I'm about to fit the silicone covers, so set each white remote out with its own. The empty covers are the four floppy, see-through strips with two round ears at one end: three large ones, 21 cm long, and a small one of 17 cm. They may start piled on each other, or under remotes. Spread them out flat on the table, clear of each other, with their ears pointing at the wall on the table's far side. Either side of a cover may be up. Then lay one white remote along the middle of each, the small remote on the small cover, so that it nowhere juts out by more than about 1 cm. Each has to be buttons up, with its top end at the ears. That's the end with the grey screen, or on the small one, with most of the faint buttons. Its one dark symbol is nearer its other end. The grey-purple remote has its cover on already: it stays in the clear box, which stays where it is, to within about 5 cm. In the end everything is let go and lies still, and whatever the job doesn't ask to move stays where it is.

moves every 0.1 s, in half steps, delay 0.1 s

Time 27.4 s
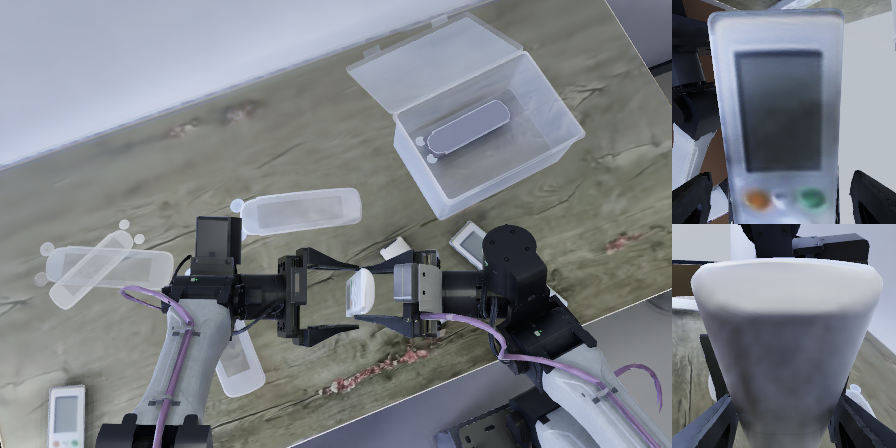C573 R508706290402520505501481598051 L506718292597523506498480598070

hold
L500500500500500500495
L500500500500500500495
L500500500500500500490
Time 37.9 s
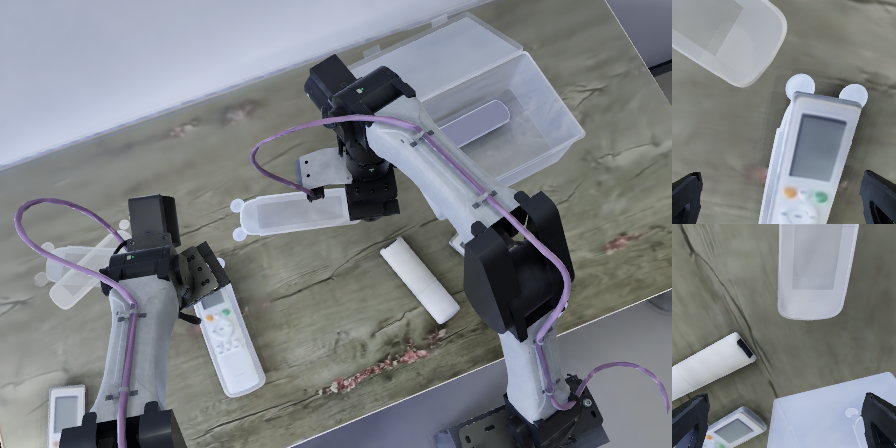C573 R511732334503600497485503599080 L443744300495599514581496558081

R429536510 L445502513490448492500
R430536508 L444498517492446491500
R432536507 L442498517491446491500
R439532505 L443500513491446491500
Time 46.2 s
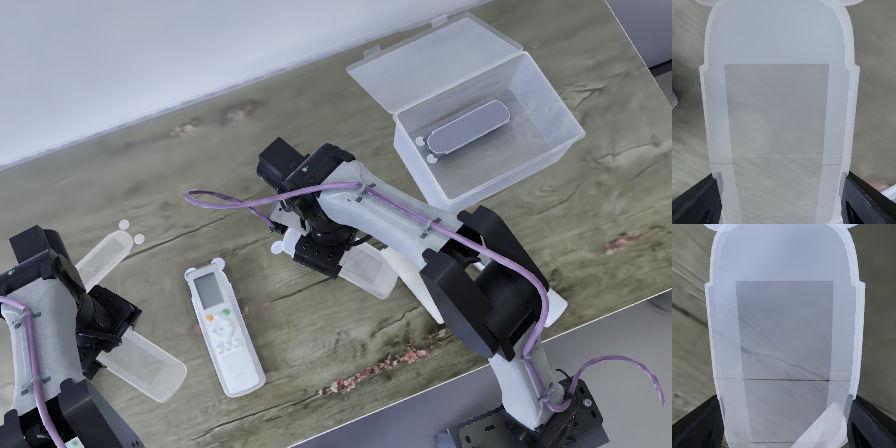C573 R501748315507600494546502589062 L421747279507599488554506584059

R523464461513560511500 L501468466526554511500
R524468459513560511500 L502472463526554511500
R524476459511558510500 L502478463526554511500
R523484461511558510500 L502484463526554511500
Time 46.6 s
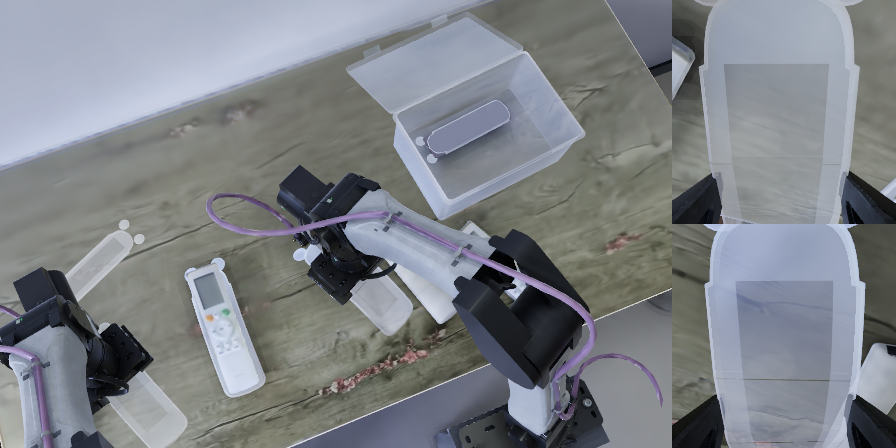C573 R508747305506600495569500572062 L425746266507599489572503569059

R518500470512558508500 L497504476526554511500
R511510478512556508500 L492518491524550510500
R498506493512544508500 L486518510524540510500
R489508507513532511500 L477518530525528513500
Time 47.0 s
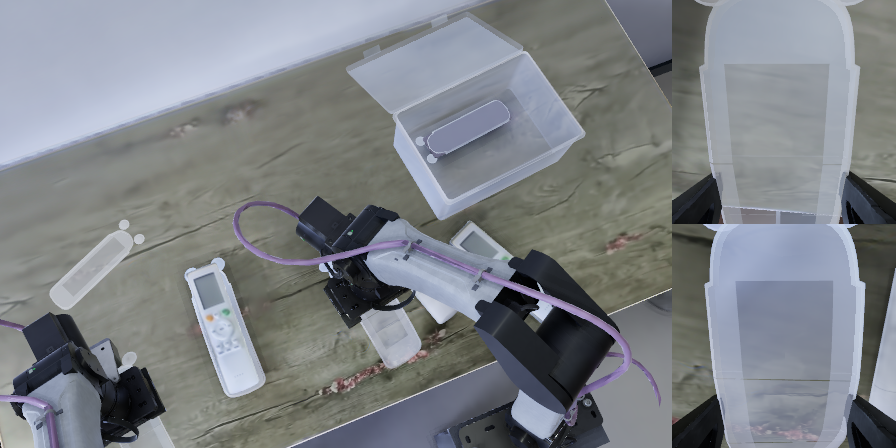C573 R513751297506600494584498554062 L429749255507599488585500552059

R482506517513522513500 L472514541527518515500
R482508517513514511500 L470514545527512515500
R484506518511510510500 L473514544523508512500
R484506516510508508500 L473512542522506511500
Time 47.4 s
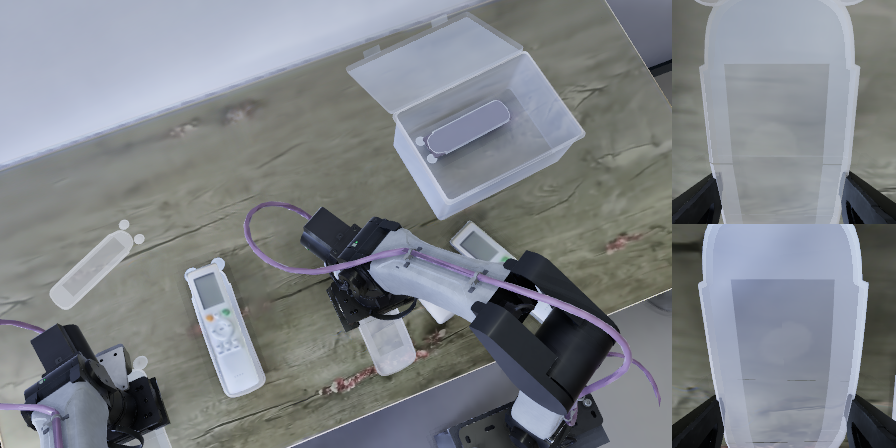C573 R513755296504600496591498542062 L430755253506599490591499542059

R487508515509506505500 L474510540520506511500
R489508515507504504500 L477508539520504511500
R491510514505504504500 L477508539520504511500
R492508512506504502500 L477508537520504509500
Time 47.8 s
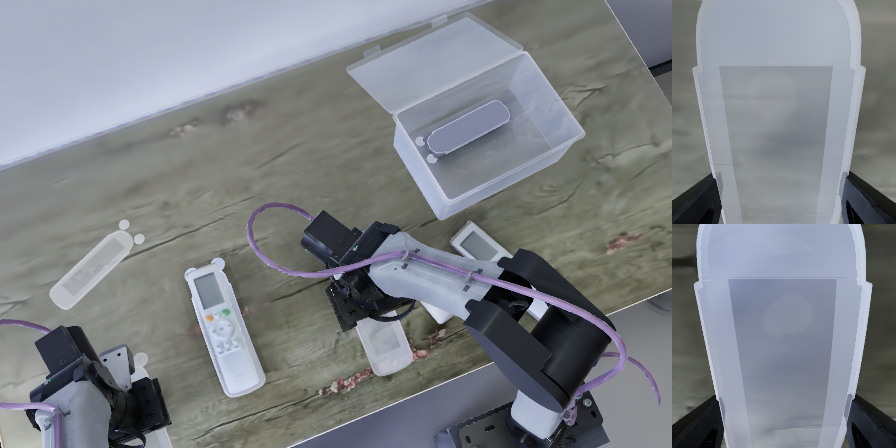C573 R513758297503600497592499540062 L429758254505599491592499540059

R492504512506504502500 L477502537520504509500
R494498513506504502500 L477496539518502508500
R494494513505502504500 L479492539518502508500
R494492511506502502500 L479490539518500508500
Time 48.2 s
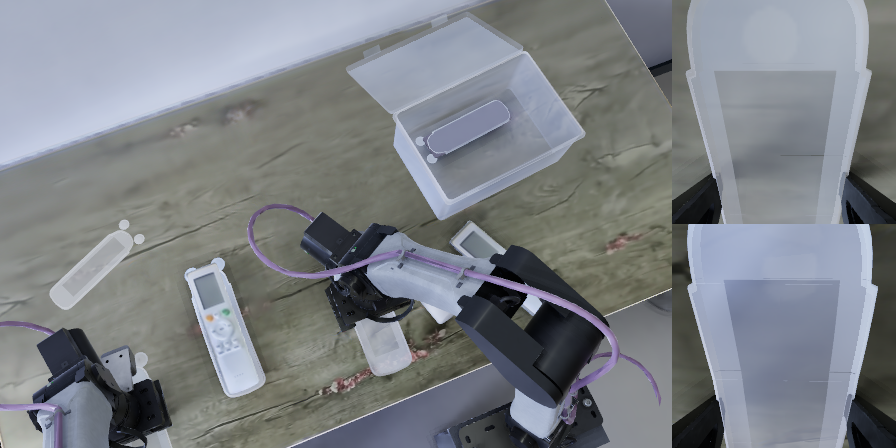C573 R513760297503600497592499538062 L429760254505599491592499539059

R494490511506500502500 L479488539518500510500
R494490511506500502500 L479488539518500510500
R494490511506500502500 L482488536518500508500
R494490511 L485488531515500507500
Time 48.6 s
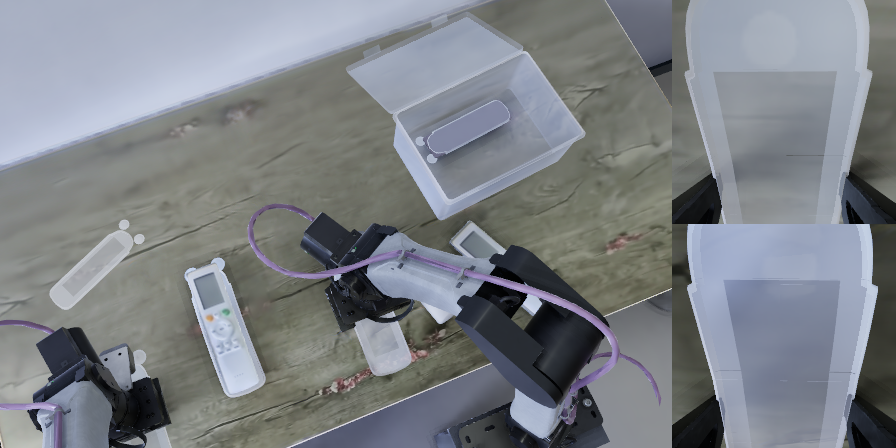C573 R512760297502600497593499538062 L428761255503600493592500539059

R495490509 L488488523511500506500
R495490509 L492490516508500503500
R495492509 L497494508
R493492508 L503498503
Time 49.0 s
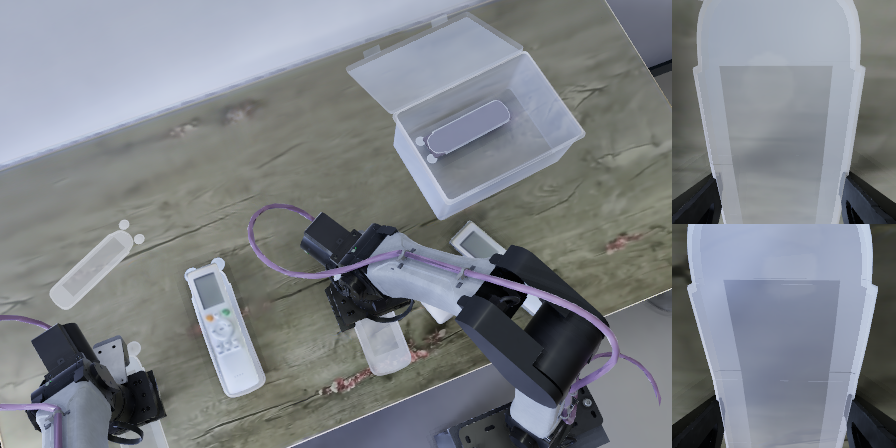C573 R512760297503600497593499538062 L426759258500600498592501539059

R494492506 L504498499
R494492504
R497496503
hold
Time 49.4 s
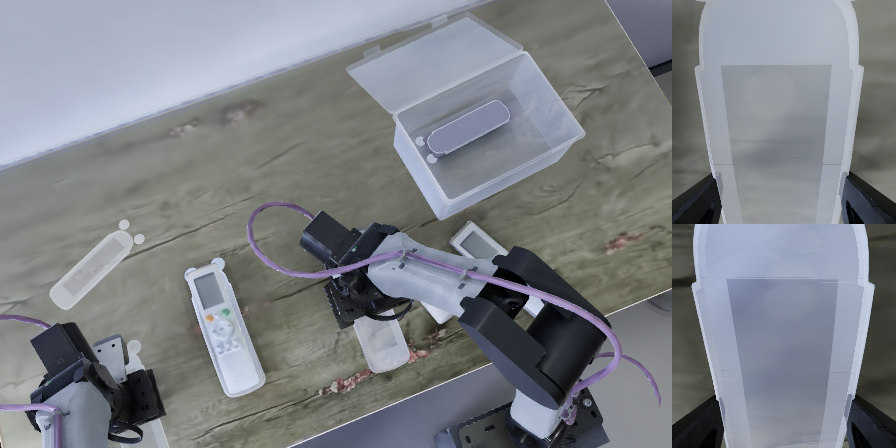C573 R512759298502600499593499538062 L426759259500600499592500539059

L503500497
hold
R501476498500500500520 L501482498500500500525
R501450498500500500520 L501464498500500500525
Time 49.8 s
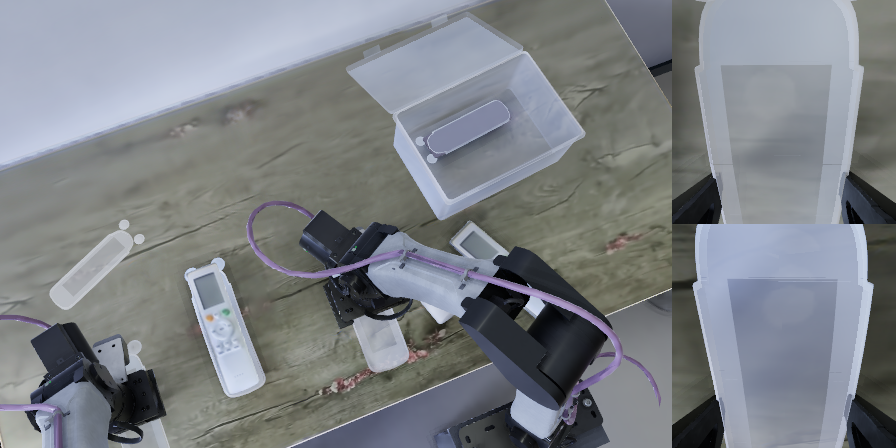C573 R512759298501600500593499538066 L426759258501600499592500539064

R523422501498492499512 L492442493500506500514
R549408504496486499500 L486428485498510499500
R583432502494480494500 L473446466494516498500
R604462503492478491500 L463468452493520496500
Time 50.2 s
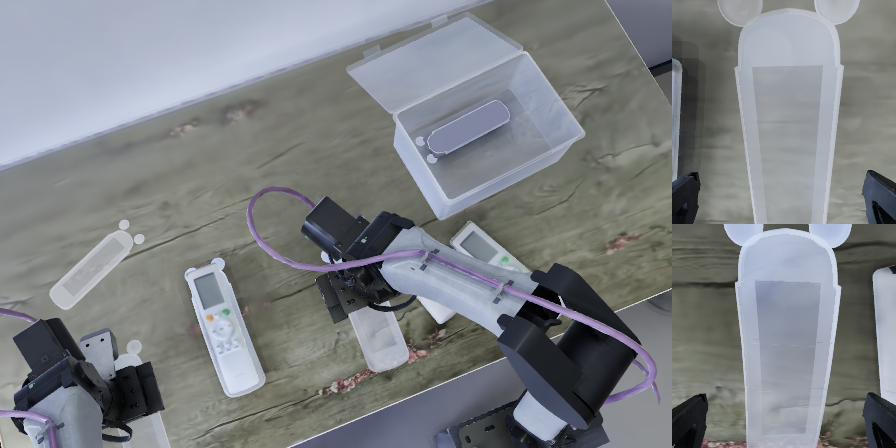C573 R512746301497600503591501541082 L424749259498600502593501537083

R602488498491476489500 L463488446491522495500
R603504494489472488500 L459498451493524496500
R602508496489470490500 L459502459495528496500
R599510501490472492500 L458504463496526499500
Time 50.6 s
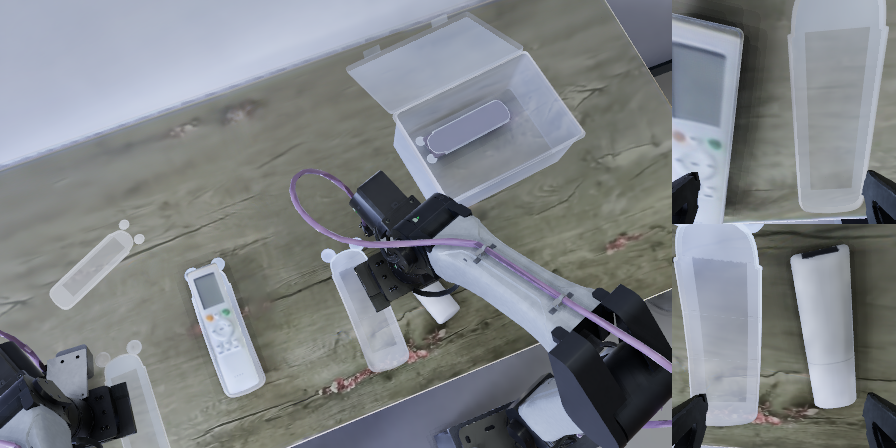C573 R526741304498600503588500547082 L417745252499600500595501530083

R597510501491470495500 L461510466497526497500
R595512498491468495500 L466514470495524496500
R590514496491468495500 L467514472495522496500
R590518496491468497500 L472512476497520497500
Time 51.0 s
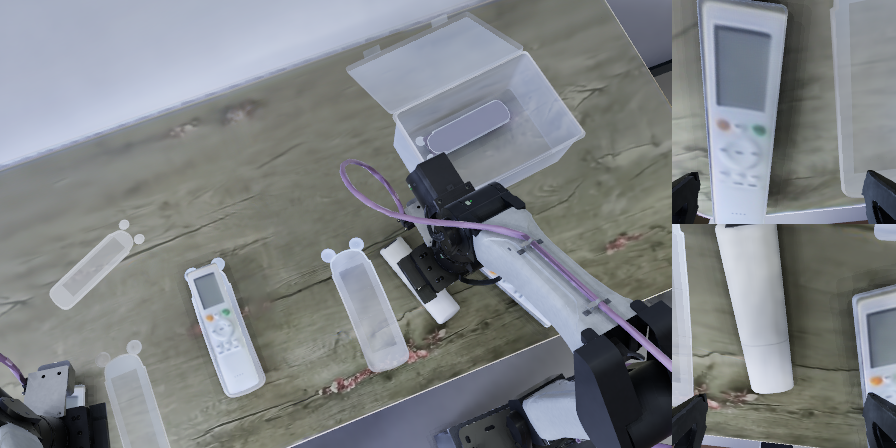C573 R541741307499600503583499555082 L410745247499600500598501521083

R587520497492468497500 L474512477497518497500
R582522495492470497500 L477512480497514497500
R554518495494474500500 L484514486497512497500
R542518495494476500500 L489514490497508497500
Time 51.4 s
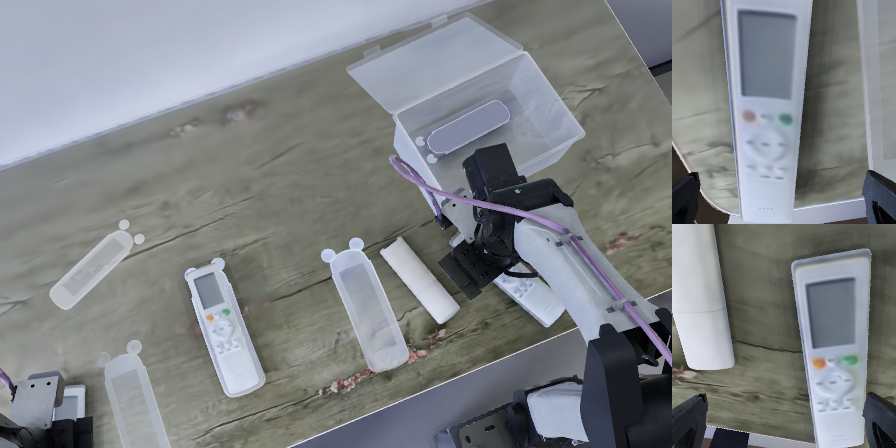C573 R555742309501600502578498563082 L406745244499600500599501515083

R537520496494480500500 L491514491497506497500
R538524494493484502500 L489512490497504497500
R535526490491486501500 L489512490
R527526488491486501500 L492512491
